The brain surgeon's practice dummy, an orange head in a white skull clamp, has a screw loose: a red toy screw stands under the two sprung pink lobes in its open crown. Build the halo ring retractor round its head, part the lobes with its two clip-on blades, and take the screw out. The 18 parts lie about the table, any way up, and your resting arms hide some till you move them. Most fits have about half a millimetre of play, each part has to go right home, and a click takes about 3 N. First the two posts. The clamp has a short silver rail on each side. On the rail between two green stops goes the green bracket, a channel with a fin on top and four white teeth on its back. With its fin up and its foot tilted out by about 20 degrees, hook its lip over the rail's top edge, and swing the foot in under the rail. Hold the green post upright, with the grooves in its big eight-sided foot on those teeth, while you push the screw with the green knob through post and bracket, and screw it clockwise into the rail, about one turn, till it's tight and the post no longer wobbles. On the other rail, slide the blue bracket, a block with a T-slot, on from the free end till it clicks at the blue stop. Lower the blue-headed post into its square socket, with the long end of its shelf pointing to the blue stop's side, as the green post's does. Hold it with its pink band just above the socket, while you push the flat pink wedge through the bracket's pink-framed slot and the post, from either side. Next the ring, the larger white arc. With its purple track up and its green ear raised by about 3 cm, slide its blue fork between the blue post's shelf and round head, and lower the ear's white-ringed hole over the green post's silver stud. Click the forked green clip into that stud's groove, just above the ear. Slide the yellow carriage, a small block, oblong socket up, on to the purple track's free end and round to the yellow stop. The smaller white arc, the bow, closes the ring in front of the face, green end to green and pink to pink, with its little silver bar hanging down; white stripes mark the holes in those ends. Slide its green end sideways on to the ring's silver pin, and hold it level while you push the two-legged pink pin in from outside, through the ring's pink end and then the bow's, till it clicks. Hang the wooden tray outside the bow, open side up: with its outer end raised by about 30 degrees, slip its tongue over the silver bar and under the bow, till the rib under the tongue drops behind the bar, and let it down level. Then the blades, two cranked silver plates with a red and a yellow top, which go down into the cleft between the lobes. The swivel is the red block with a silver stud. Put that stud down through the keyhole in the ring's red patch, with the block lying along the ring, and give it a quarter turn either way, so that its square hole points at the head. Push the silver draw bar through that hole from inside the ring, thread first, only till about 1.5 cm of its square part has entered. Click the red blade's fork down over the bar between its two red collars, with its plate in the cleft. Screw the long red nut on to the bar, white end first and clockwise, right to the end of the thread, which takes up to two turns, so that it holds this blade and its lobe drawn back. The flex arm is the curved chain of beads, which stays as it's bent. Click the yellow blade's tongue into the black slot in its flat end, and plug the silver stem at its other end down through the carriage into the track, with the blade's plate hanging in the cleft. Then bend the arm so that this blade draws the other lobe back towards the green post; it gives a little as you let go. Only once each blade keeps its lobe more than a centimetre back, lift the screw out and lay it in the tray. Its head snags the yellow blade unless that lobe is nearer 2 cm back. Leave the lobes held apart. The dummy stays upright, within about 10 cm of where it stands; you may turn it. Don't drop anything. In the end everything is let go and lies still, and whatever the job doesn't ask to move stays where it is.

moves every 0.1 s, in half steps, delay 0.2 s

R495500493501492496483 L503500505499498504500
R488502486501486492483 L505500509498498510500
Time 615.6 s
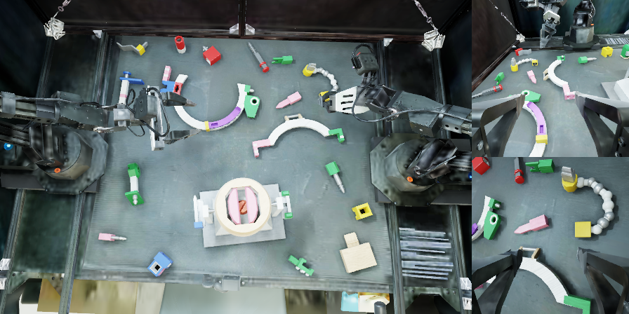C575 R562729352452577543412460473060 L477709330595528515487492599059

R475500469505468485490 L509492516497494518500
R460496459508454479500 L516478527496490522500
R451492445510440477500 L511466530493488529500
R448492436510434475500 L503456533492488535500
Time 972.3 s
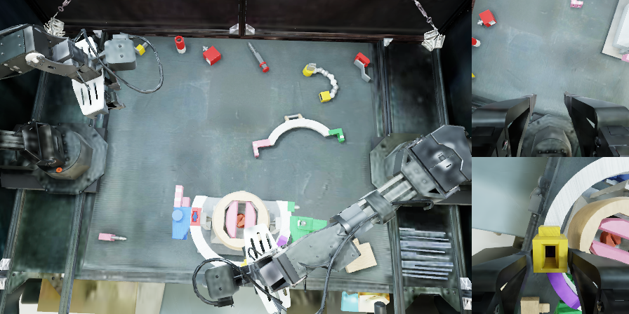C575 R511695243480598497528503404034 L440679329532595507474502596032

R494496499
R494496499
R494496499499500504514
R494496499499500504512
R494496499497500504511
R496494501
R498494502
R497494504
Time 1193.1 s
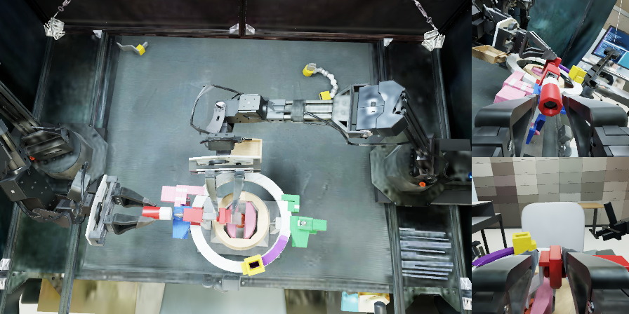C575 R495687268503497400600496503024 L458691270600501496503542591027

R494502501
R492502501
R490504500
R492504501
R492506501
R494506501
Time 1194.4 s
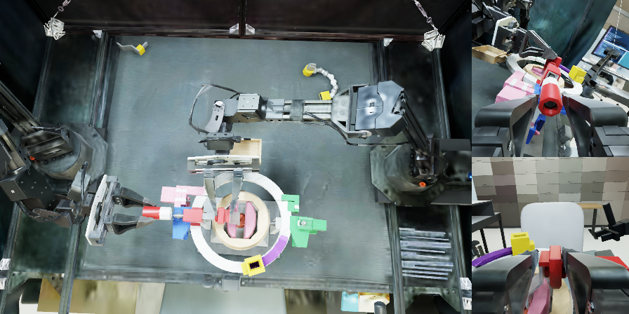C575 R495687268503497400600497503024 L458691270600501496503542591027

R498504502
R498504502
R498506502
R498506502
R498504502
R498504502
R498504502
R498504502
R498504502
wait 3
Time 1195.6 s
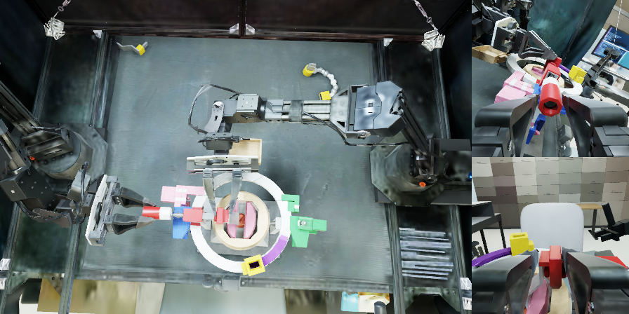C575 R494687268503497400600496503024 L458691270600501496503542591027

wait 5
L504500503
L508502501500502498490
L512500502
L512502502501502496490
L512504502
L512506500
L514506502
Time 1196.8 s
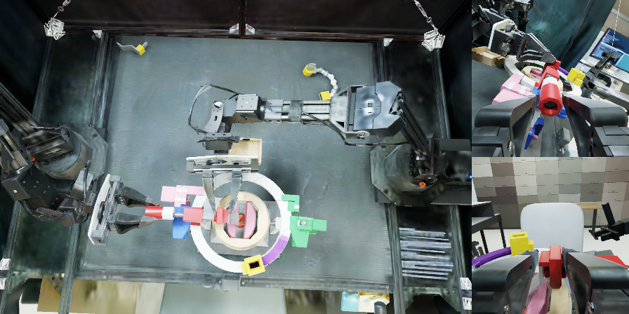C575 R494687269503497400600496503024 L460690270600499495504543590027

L514506502
L514502502
L514502502
L516502501
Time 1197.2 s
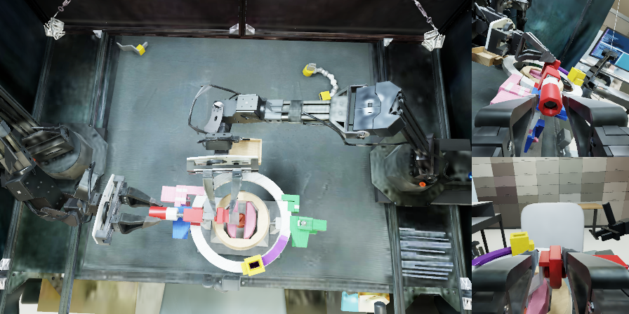C575 R494687269503497400600496503024 L462691270600499495505542591027

L516500503
L516500503
L500500500500500500490
L500500500
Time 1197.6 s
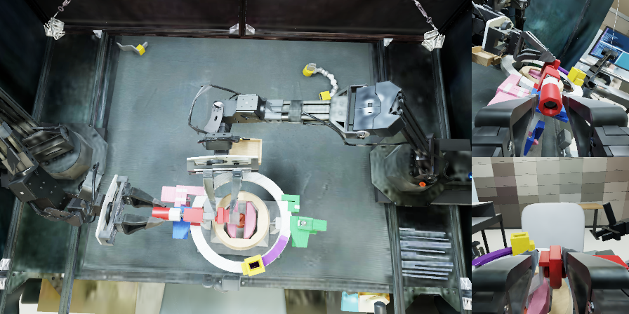C575 R495687269504497400600496504024 L464691269600499494506542591027

R496500501 L498500502
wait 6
R500500500
hold
hold
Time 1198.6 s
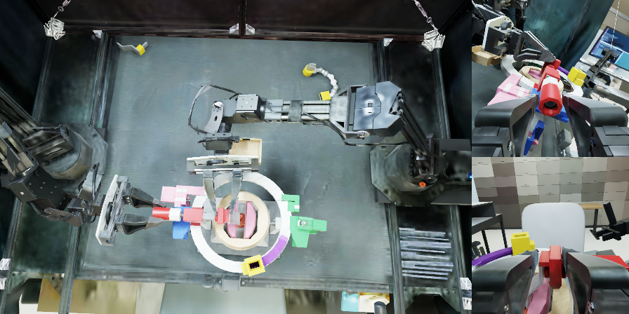C575 R495687268504497400600496504024 L463691269600499494506542591027

hold
hold
R502500500
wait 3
R504500501
R504500501
R504500499
R504498499
R506498499
R506498499 L500500498539500499490
R504498499 L500500498580498495490
R506498499 L500500500600498495490
R506498499 L505500497603498493490
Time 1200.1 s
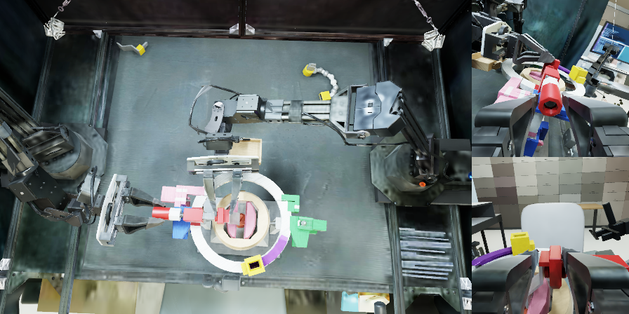C575 R495687268503496400600496503024 L463691269600499494506527596027

R506498499 L509500497603498493490
R506498499 L509500495605496493490
R506498499 L505500497605496493490
R506498499 L503500496602496495490
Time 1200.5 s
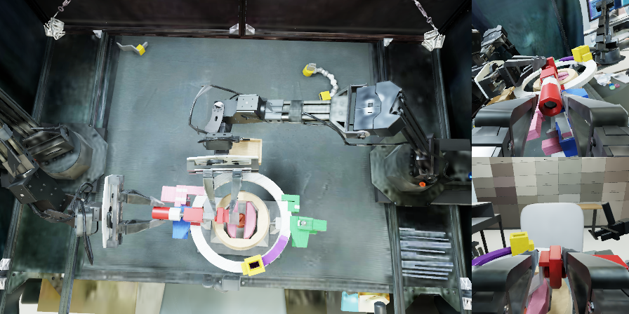C575 R494687269503496400600496503024 L463692268600499493505451587027

R506500499 L503500496600496495490
R506498499 L505500495600496495490
R506498499 L509500495600498495490
R504498499 L509500495600498495490
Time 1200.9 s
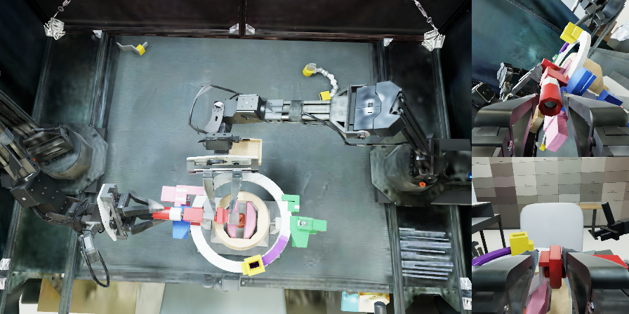C575 R494687269503497400600496503024 L464693268600499494501407536027

R504498499 L507500497601498493490
R504498499 L504502499603496493490
R504498501 L502502500603496493490
R504498501 L502502500603498493490
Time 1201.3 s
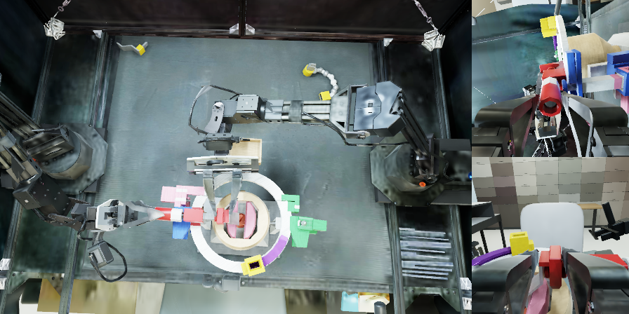C575 R494687268503497400600496503024 L464694268600498493496405469027

R502498500 L502504500604498495490
L504504501604498495490
R502498500 L504506503602498495490
R500498502 L502504500602498495490
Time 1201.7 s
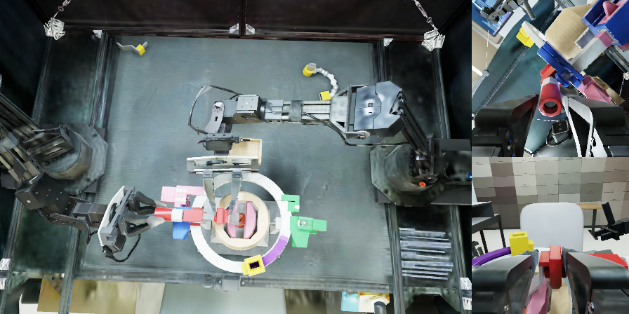C575 R494687268503497400600496503024 L465694269600498494494440420027

L502504502602498495490
L502504502604498495490
R498498502 L502502502605498493490
L502502502603498493490
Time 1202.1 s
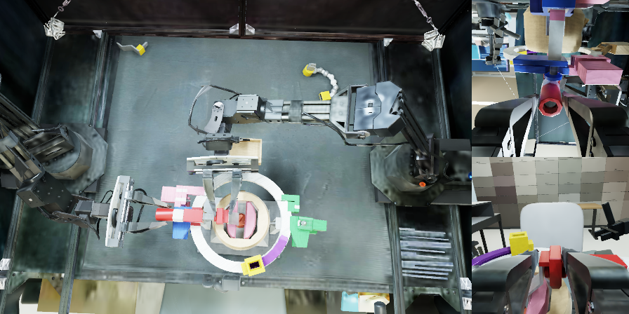C575 R494687268503497400600496503024 L465694270600498494494513401027

L502502502604498495490
R498502502 L502500502604498495490
L501500504604498495490
R496502501 L499502504605498493490
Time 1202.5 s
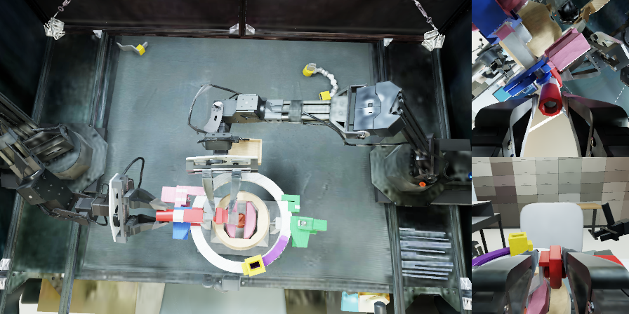C575 R494687268503497400600497503024 L466693270600498493496567426027

L499502504605498493490
L499502504605498493490
R498502502 L504502503605498493490
R498500502 L508502501604496495490
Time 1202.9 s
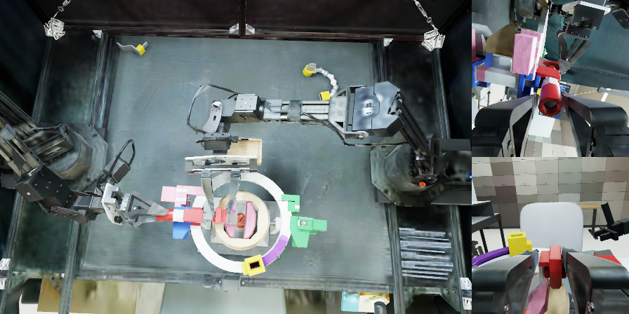C575 R493687269503497400600497503024 L465692270600499493501600494027

R496500499 L508500499604496495490
R496502501 L506500499604496495490
L504500501565498497490
L504500501524498500490
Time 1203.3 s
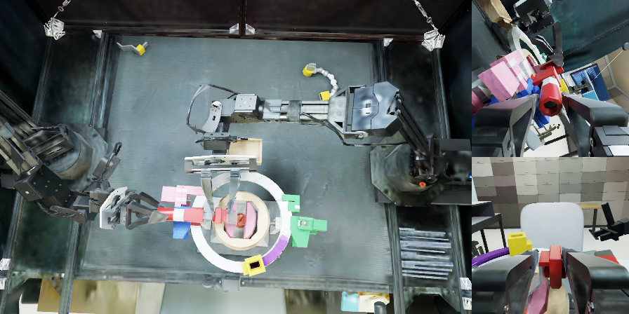C575 R493687269503497400600496504024 L466692270600499493505585552027

hold
L502498500
R498502500 L500500500500500500490
R496502499
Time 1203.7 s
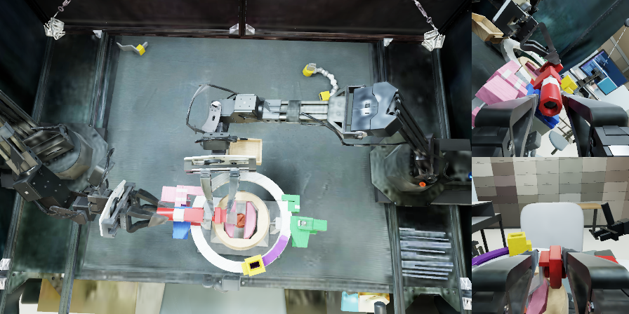C575 R493687269503497400600496504024 L466692270600499493505573568027

hold
hold
R498500500
hold
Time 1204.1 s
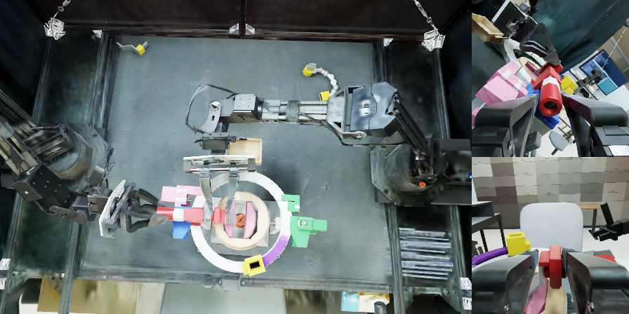C575 R493687269503497400600496503024 L466691270600499493505573568027

hold
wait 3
R500498500502500498514 L500500500500500500516
R500500500500500498512 L500500500500500500516
R500498500500500500510 L500500500500500500513
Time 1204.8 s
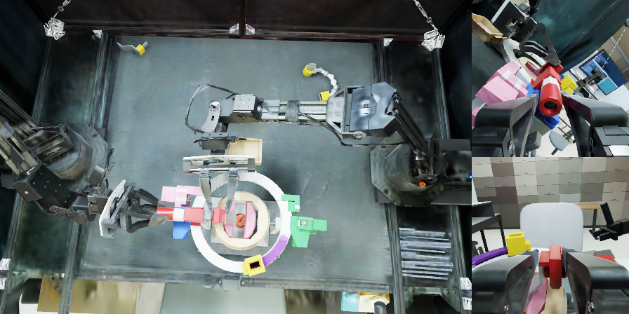C575 R493687269503497400600496503025 L466691270600499493506573568028

hold
hold
hold
hold
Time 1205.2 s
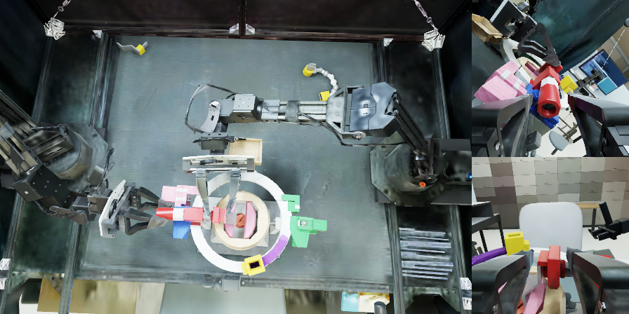C575 R492687269503497400600496503035 L466691270600499493506573568041

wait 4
R501500504 L497504504455500502500
R500502510 L497504504410500505500
R501502531 L495508507387502507500
R499502551 L492514509385502507500
R499508599505510495511 L495514505385504507500
R500512642508520489511 L495512503385504507500
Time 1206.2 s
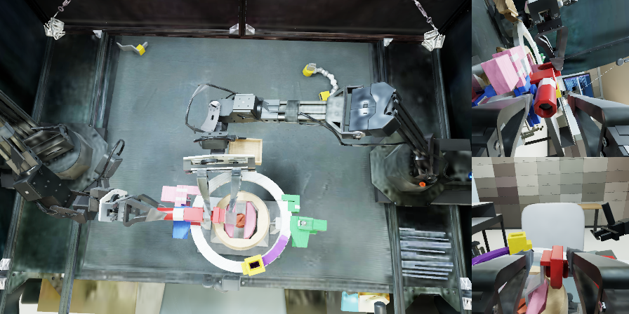C575 R493687270505497400600496505035 L465691271600497494504599517041

R515520663511536482506 L498512502385506507500
R533526664512546476500 L498510502385506509500
R557524652513550472500 L498510502385506509500
R571524640513550472500 L498510502383504508500
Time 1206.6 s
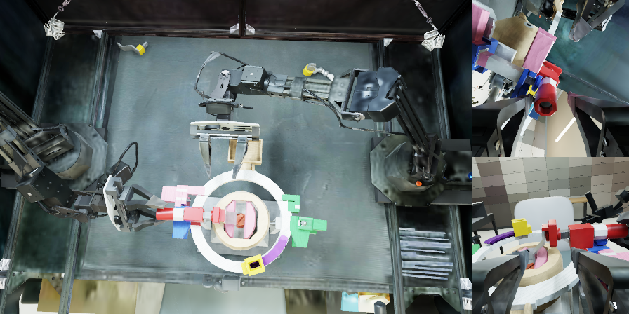C575 R495691295488502401598486487045 L465693272600497494499576435041

R588532625513550470500 L496512499383504506500
R602536615512550467500 L496510499383504506500
R615544601510548467500 L495508495381506506500
R623550588509548469500 L497504493379506506500
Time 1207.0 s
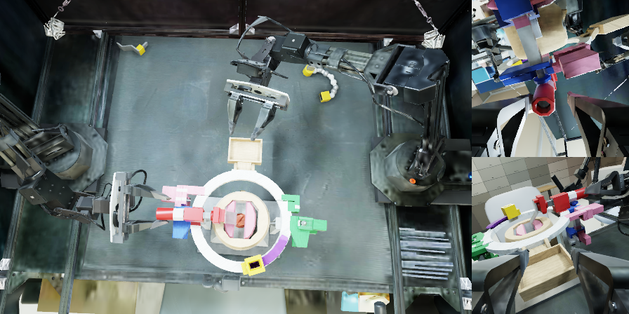C575 R506696316463512408588473461045 L465694272600497496496519402041

R615562589519548473500 L497502491379506506500
R606572593530548479500 L499500492377506505500
R601578598542546481500 L498504489377506507500
R601582598546542481500 L498510486377510509500
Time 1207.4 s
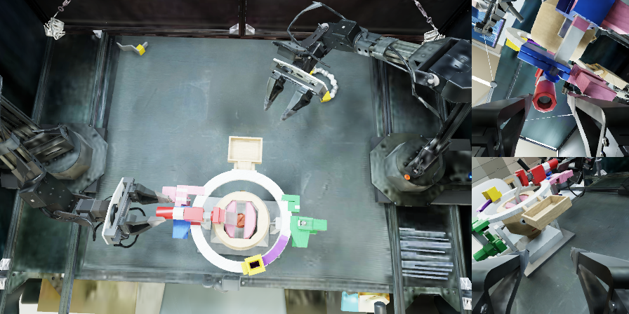C575 R527706334440531427565465432045 L465694272600495497495438422041

R608582593548538480500 L496512485377510509500
R615580589546536477500 L499506492377506507500
R627576578545532475500 L499500494375506507500
R634574572545530473500 L497498491375506507500
